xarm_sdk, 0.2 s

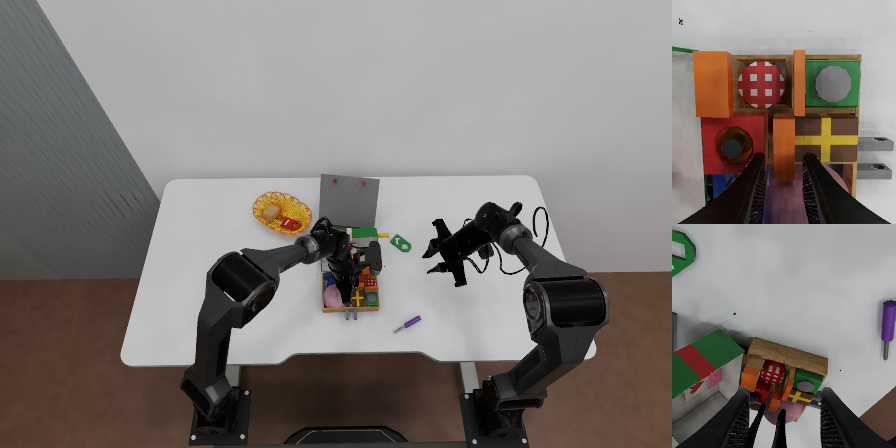R 298 -182 151, 5 43 -90, -95 -24 -17, 32. L 283 2 67, 1 -26 -97, -100 -3 0, 20. Camera -156 42 1027, 54 0 -84, 1 -100 0
right.set_servo_cartesian([298.0, -182.2, 151.2, -169.2, 23.3, -71.4])
right.set_gripper_position(276)
left.set_servo_cartesian([283.3, 1.8, 67.0, -179.8, -15.0, -88.2])
left.set_gripper_position(172)

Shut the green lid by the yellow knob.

right.set_servo_cartesian([354.3, -138.8, 137.5, -168.2, 26.8, -77.4])
right.set_gripper_position(261)
left.set_servo_cartesian([279.8, 11.4, 87.5, -179.6, -14.7, -87.7])
left.set_gripper_position(174)
